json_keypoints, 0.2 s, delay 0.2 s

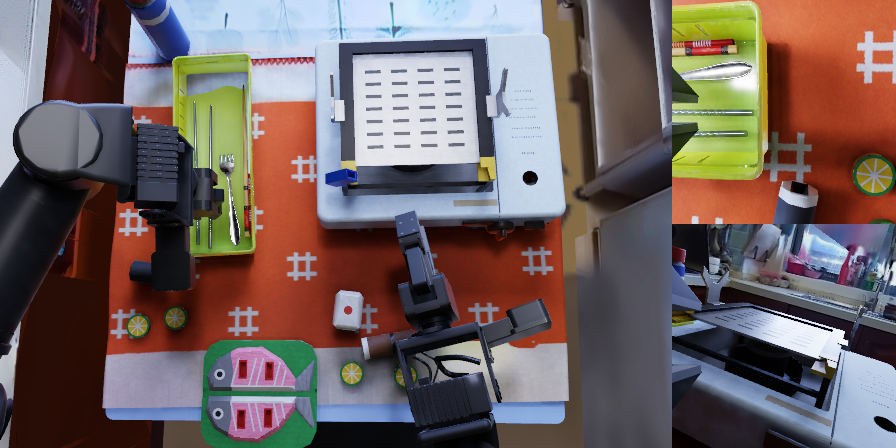R 358 -69 125, 95 18 -25, -18 -31 -93, 41. L 402 221 43, 1 0 -100, -5 100 0, 15. Camera 230 11 843, 19 2 -98, 1 -100 -2
{"right": {"points": [243.5, -90.8, 155.2, 363.4, -59.7, 154.1, 352.1, -78.7, 96.8]}, "left": {"points": [400.5, 221.0, 162.9, 401.0, 238.3, 42.8, 402.8, 203.2, 42.9]}}

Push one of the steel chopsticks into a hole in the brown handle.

{"right": {"points": [230.2, -90.3, 181.9, 341.6, -42.8, 154.8, 326.2, -77.6, 104.4]}, "left": {"points": [400.5, 221.0, 162.9, 401.0, 238.4, 42.8, 402.8, 203.2, 42.9]}}
